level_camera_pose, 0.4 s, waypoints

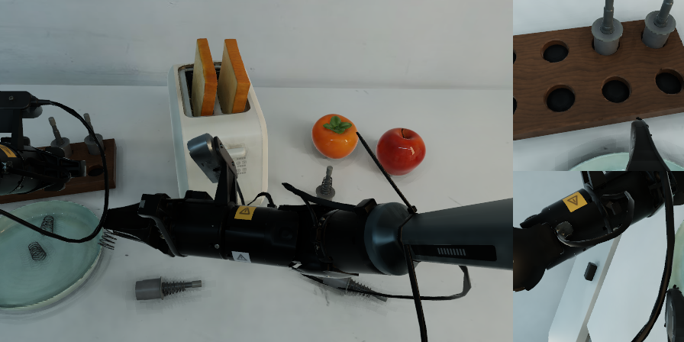R -141 364 308, -96 16 23, 24 89 38, 14. L -282 408 440, -3 67 74, 100 0 4, 36. Camera 507, 1 68 73, 100 -2 0
R465591327404516523524589538014 L430602360497567574600500504036

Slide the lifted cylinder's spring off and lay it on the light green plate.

R465591327404516522524589538010 L446592323512559580599501485035
